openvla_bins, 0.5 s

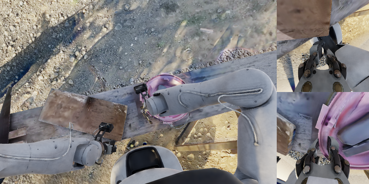R 45 82 872, -19 13 97, 91 -36 22, 27. L -127 292 801, 35 23 91, 93 6 -37, 0. Camera 904, 0 -28 -96

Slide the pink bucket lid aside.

115 130 125 129 120 125 0 127 122 124 131 127 127 0
